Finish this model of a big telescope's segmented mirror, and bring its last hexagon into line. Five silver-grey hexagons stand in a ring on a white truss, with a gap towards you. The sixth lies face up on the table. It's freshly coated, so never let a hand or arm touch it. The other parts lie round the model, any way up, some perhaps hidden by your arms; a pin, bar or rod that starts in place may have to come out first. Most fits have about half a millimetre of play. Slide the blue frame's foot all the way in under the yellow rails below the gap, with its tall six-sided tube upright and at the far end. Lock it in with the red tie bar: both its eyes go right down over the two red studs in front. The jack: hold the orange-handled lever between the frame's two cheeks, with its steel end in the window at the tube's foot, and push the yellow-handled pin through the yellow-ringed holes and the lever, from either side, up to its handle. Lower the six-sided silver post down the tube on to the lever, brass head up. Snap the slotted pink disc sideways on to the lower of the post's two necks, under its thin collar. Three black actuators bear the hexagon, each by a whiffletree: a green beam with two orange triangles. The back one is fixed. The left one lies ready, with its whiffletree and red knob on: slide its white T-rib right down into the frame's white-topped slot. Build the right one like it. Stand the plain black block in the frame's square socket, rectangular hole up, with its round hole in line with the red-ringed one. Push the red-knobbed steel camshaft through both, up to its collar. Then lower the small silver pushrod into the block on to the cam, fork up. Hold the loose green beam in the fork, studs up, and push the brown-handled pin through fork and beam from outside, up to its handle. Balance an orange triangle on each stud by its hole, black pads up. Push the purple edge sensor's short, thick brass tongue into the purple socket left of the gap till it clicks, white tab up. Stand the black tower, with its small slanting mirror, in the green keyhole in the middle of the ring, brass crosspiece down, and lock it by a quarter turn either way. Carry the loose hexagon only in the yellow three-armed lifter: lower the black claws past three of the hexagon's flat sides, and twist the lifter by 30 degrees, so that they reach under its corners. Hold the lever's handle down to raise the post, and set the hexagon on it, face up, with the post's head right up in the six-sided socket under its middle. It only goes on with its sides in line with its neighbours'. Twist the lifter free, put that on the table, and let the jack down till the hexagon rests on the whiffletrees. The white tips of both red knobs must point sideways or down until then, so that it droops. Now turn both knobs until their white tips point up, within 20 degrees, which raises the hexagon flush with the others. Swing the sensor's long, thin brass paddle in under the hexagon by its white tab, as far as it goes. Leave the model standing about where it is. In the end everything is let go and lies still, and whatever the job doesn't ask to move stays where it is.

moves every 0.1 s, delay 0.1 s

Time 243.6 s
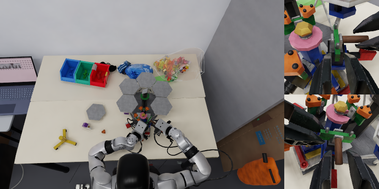C562 R520745338435550557554477581019e572721275 L511747338552541575582500443015e446737294

hold
L499499502
hold
hold
R503497497 L496497496
R506495494 L494495492
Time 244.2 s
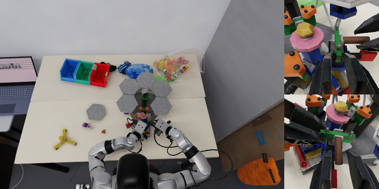C562 R520745338435550557554477581019e572720274 L511747338551541576583500444015e446737294

R509492491 L493493489
R507488491 L493495487
R507488491 L492495487
R506488491 L492495487
R505489493500499507500 L482497482499500500522
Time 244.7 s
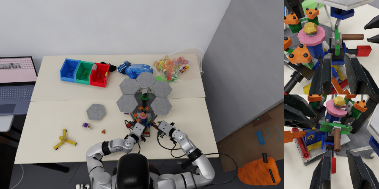C562 R524743335436551557554477581019e574717270 L508744334551540576583500444015e442736293

R502489496500498512500 L473499477500501499522
R501490499500498513500 L474499477500502498512
R503492499500499512500 L475501477500504500500
R504493498500500512500 L474503476500506502500
R504494498500501513500 L470507474500507504500
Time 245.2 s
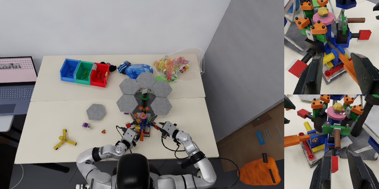C562 R526741333428542556556486582019e575717267 L496744326552541575582501443036e431735284

R505493499500502514500 L471511477498508506500
R507494498499503514500 L470513481497508508500
R507494498499503513500 L472514485496508509500
R504495499500502509500 L471517487494510509500
R502495500501501504500 L469518489492512509500
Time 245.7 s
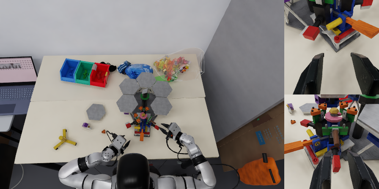C562 R529740332424530558560499580019e575720263 L482751316554552566575506434036e418724269

R501497500 L476513495494508507500
R500498500 L475508505496505505500e497482489
L471510510494503504500
L460514514493501506500
L459511518494500505500
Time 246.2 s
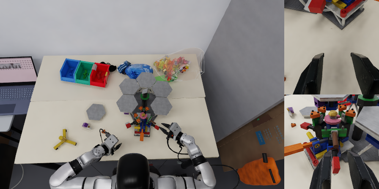C562 R529739332424528558561500580019e575720263 L470756315555564554567504426036e415714262

L459511518494498505500
L458511518495497505500
L458512516495497505500
L461513512494497505500
L466512511495497504500
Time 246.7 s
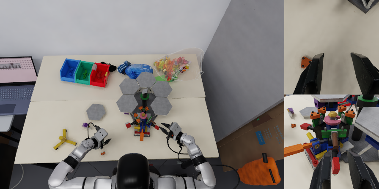C562 R529739332424528558561500580019e575720263 L454760322552570550568502426036e415712261

L477510505495497503500
L481510503496497503500
L483509503496498503500
L483509504496498503500
L483509503496498503500
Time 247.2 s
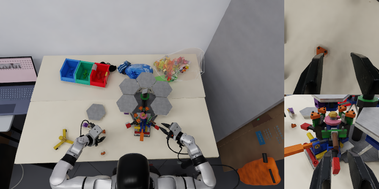C562 R529739332424528558561500580019e575720263 L447762326549573548569501427036e415714263

L487508500497498503500
L488507501497498502500
L489506502497498502500
L489507503497498502500
L488508502497499503500
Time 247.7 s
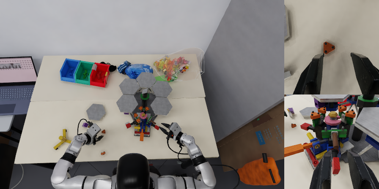C562 R529739332424528558561500580019e575720263 L444764327548575546569500428036e415716265

L489507501497499503500
L491505500498498502500
L494504499
L496503498
L496503498
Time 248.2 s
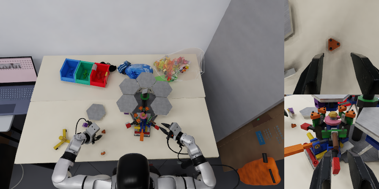C562 R529739332424528558560500580019e575720263 L442765328546576545569500428036e416717266

L495502498
L496501499
L496501500
L497500500
L499499500
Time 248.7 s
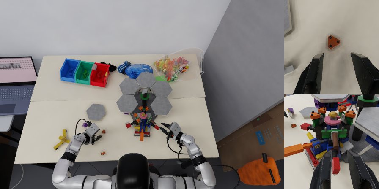C562 R529739332424528558560500580019e575720263 L441766327546577544570499429036e416717265

hold
hold
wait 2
L503507504
L507513507
L506512507
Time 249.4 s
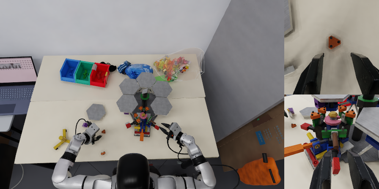C562 R529739332424528558560500580019e575720263 L442766328546576545570499429036e416718266

L503513505500500501500
L504513505
L506513506
L504508504
L504507503
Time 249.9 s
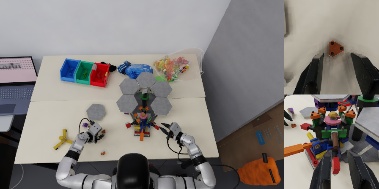C562 R529739332424528558560500580019e575720263 L443771331546577545571499429036e417723268

L504507503
L506507504
L505508504
L505508504
L505507503
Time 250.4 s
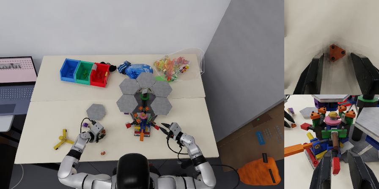C562 R529739332424528558560500580019e575720263 L445774332546577545571500429036e418725270

L504505502
L503502501
L503501501501501500463
L503501501501501500463
L503501501501502500478
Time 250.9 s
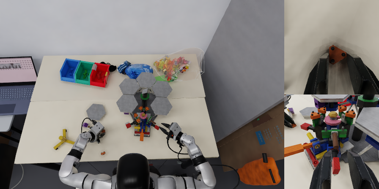C562 R529739332424528558560500580019e575720263 L445775333545577545571500430022e419726271

L503501500500502500479
L502501499500501500479
L502501499500500500479
hold
hold
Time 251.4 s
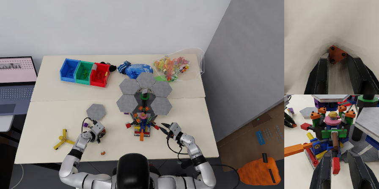C562 R529739332424528558560500580019e575720263 L446775333546576546570501429022e419726271

hold
hold
L500495499
L500488500
L500483500
L499478502
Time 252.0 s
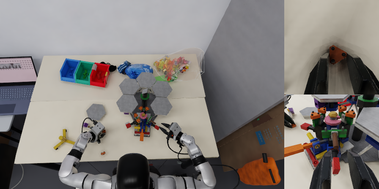C562 R529739332424528558560500580019e575720263 L446774332545577545570501429022e419725271

L517472507501503496490
L534467512501506493490
L548463513500510492490
L553465508498513493490
L551462504497514496490
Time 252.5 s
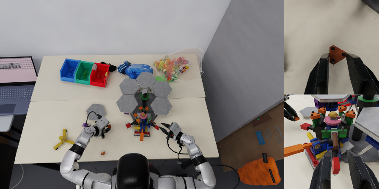C562 R529739332424528558560500580019e575720263 L458761337554573542564498423021e421722277

L549460502497514498490
L546458500497513500490
L546457500497513500490
L545459502497511501490
L547460504497510501490
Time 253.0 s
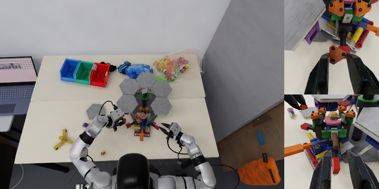C562 R529739332424528558560500580019e575720263 L481741339564571528544495410021e430716292

L542471506498508501490
L534481509499506502490
L533485510501505502490
L523489509502503502490
L525496508503504503490
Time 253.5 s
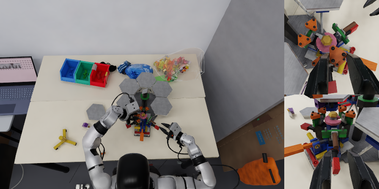C562 R529739332424528558560500580019e575720263 L500730342567573517531493405022e446707302

L527502509503505505490
L533503508504507505490
L518502509504503504490
L511504508504501504490
L512505505504502504490
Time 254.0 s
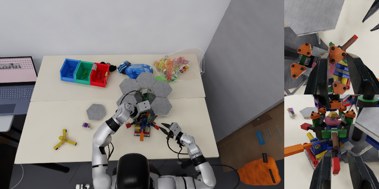C562 R529739332424528558560500580019e575720263 L511733344564576513525496403022e458704305

L514506503504502504490
L511504504504502503490
L506501504504501502490
L503501504504501502490
L502502503503501502490
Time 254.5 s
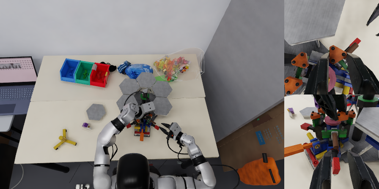C562 R529739332424528558560500580019e575720263 L515736344562577512522498402022e463705305

L502504502503501502490
L502506502
L502506502
L502503502
L502500502
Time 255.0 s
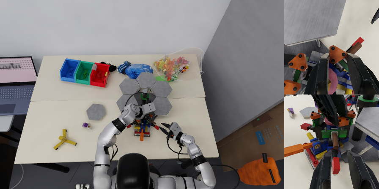C562 R529739332424528558560500580019e575720263 L516739345561578513522499402022e463707305

L501498501
L501498501
L500498502
L500498502
L500497502
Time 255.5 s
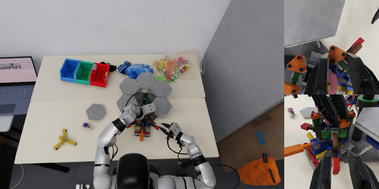C562 R529739332424528558560500580019e575720263 L516740345561578513521500402022e463707305

L501497501
L501498501
hold
hold
hold
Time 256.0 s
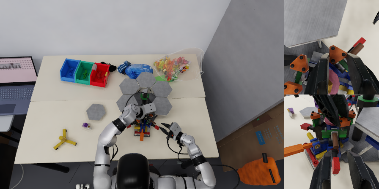C562 R529739332424528558560500580019e575720263 L516739345561578514521501402022e464707305

hold
hold
L500499499
L500499499500499501490
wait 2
L501501499
L501503499
L501504499
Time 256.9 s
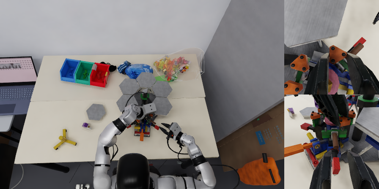C562 R529739332424528558560500580019e575720263 L516739345560579515522502402022e464706305

L500505499
L500506500
L500506500
L500506500
L499506500
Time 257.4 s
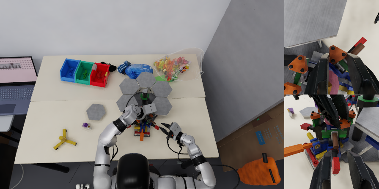C562 R529739332424528558560500580019e575720263 L516740345560579515522502402022e464707305

L500506500
L500506500
L500505500
L499504500
L499503500
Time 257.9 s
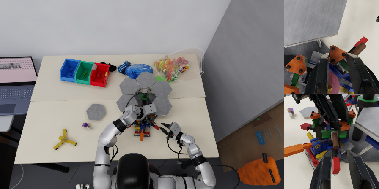C562 R529739332424528558560500580019e575720263 L517741345560579515522502402022e464708305

L499503500
L499503499
L499503500
L500502499
hold
hold
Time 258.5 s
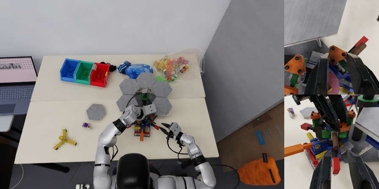C562 R529739332424528558560500580019e575720263 L516742345560579515522502402022e463708305

hold
hold
hold
L500500500500500500514
L500500500500500500509
L500500500500500500506
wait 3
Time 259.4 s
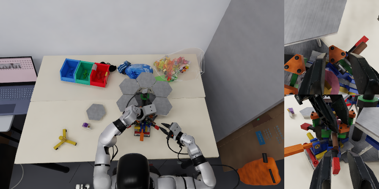C562 R529739332424528558560500580019e575720263 L516742345560579515522502402030e463708305

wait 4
L496495500
L493491499
L492488498
L492486497
L493484497
L493484496
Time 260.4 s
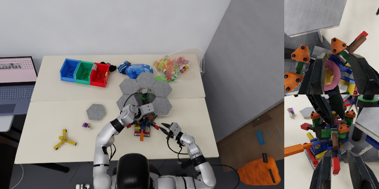C562 R529739332424528558560500580019e575720263 L513740345559579515523502403030e460707305

L489480492496501493500
L484477487492502486500
L479478480490502481500
L476482474490502479500
L488486479494503485500
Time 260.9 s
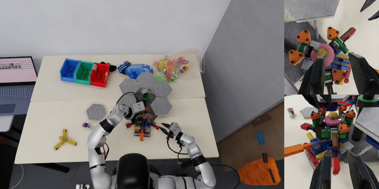C562 R529739332424528558560500580019e575720263 L504733341570571510524490403030e449708303

L489492478497502489500
L482499478497500490500
L474504475496499490500
L476504475498499491500
L478508475500499493500
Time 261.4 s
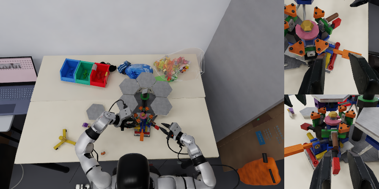C562 R529739332424528558560500580019e575720263 L493735332579560506524478405030e434715295

L480512475500498494500
L480513477501497495500
L481513477501497495500
L481513478502497495500
L479515479503495495500e482508461
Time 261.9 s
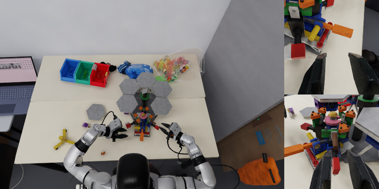C562 R529739332424528558560500580019e575720263 L482745320582557509528474408030e422721281

L478514482504494495500e484505458
L476513485505492496500
L471510491509491498500
L469509493510491499500
L467506497512491500500
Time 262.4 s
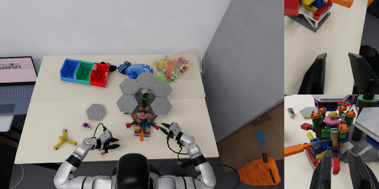C562 R529739332424528558560500580019e575720263 L471755310583553520538472412030e416722262

L466505496511494503500
L462505496511496507500
L462505495511497509500
L462505492509500511500
L466503491508502512500
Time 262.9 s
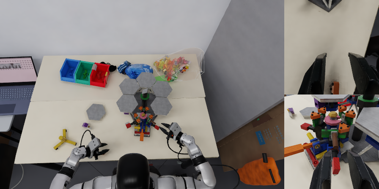C562 R529739332424528558560500580019e575720263 L455759306576555533548486413030e415717249

L470504489506503511500
L481502493504502507500
L485502493503503506500
L486504491501504506500
L485505489500504507500
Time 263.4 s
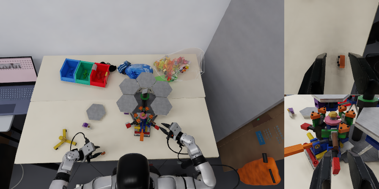C562 R529739332424528558560500580019e575720263 L446761302570562534545498411030e416716244

L487504491499503506500
L491503493499502504500
L493504494499502503500
L493505493499502503500
L492506492498502503500
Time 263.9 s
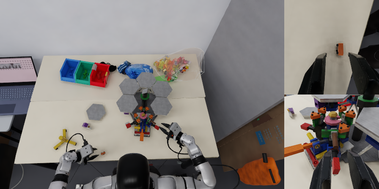C562 R529739332424528558560500580019e575720263 L442762300568567531541501409030e416715243

L492506491498502503500
L493506492498502502500
L495505493
L497503495
L498502496
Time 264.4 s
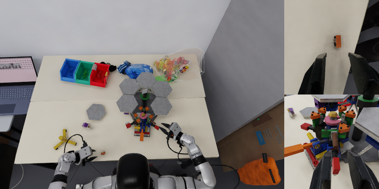C562 R529739332424528558560500580019e575720263 L440763298566569528537502407030e416716243

L498502497
L498502497
L498502497
L499502497
L499501498
hold
